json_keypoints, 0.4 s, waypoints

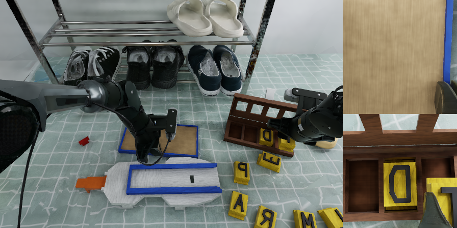R 356 -286 72, 45 -18 -87, -34 -94 1, 35. L 338 74 24, 0 -31 -95, -99 10 -3, 5. Camera 2 35 527, 69 0 -72, -1 -100 0
{"right": {"points": [301.5, -265.1, 176.5, 365.4, -260.5, 71.3, 346.8, -312.3, 72.1]}, "left": {"points": [338.7, 110.9, 138.3, 326.0, 74.9, 23.9, 350.9, 72.4, 24.7]}}

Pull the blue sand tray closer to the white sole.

{"right": {"points": [309.2, -271.8, 174.5, 365.5, -279.4, 68.4, 358.9, -298.3, 68.1]}, "left": {"points": [337.8, 111.5, 137.5, 316.0, 76.4, 22.9, 358.2, 72.6, 23.9]}}
